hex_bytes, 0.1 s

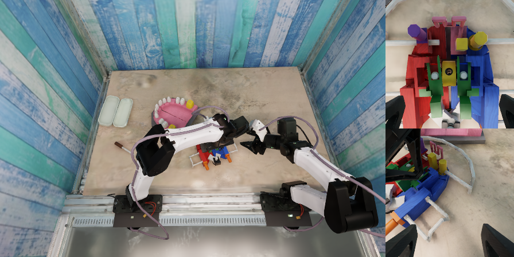R 212 823 427, -72 55 42, 51 0 86, 59. L 71 837 416, -12 93 34, 95 1 31, 90. Camera 924, -2 86 50, 100 2 0

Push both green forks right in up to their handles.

80080080080080080057A8567FD8088027AA7E6004
